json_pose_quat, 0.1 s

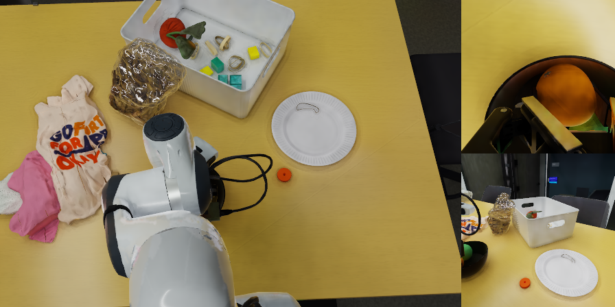R 277 55 59, -15 -3 -99, 7 100 -4, 60. Camera -2 -5 1014, 40 -5 -92, -14 -99 0
{"arm": {"position": [0.277, 0.055, 0.059], "rotation": [0.076, -0.037, -0.996, 0.016], "gripper": 0.060}}

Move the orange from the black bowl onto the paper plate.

{"arm": {"position": [0.282, 0.053, 0.114], "rotation": [0.062, -0.037, -0.997, 0.017], "gripper": 0.021}}
